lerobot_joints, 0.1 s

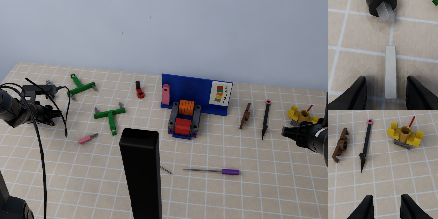R joints -3 59 -36 -4 26 7, 287 -312 210, 71 -7 -70, -9 -100 1, 25. L joints 25 115 -48 50 -15 -39, 409 429 12, 63 9 -77, 15 -99 0, 33. Camera -191 -49 766, 67 10 -74, 15 -99 0
{"right_j1.pos": -2.5, "right_j2.pos": 58.7, "right_j3.pos": -35.8, "right_j4.pos": -4.0, "right_j5.pos": 26.3, "right_j6.pos": 6.5, "right_grip.pos": 25, "left_j1.pos": 25.1, "left_j2.pos": 114.5, "left_j3.pos": -48.4, "left_j4.pos": 49.9, "left_j5.pos": -15.1, "left_j6.pos": -39.1, "left_grip.pos": 33}

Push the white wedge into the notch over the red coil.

{"right_j1.pos": -2.5, "right_j2.pos": 58.7, "right_j3.pos": -35.8, "right_j4.pos": -4.0, "right_j5.pos": 26.3, "right_j6.pos": 6.5, "right_grip.pos": 25, "left_j1.pos": 25.0, "left_j2.pos": 114.7, "left_j3.pos": -48.5, "left_j4.pos": 49.3, "left_j5.pos": -15.7, "left_j6.pos": -38.4, "left_grip.pos": 34}
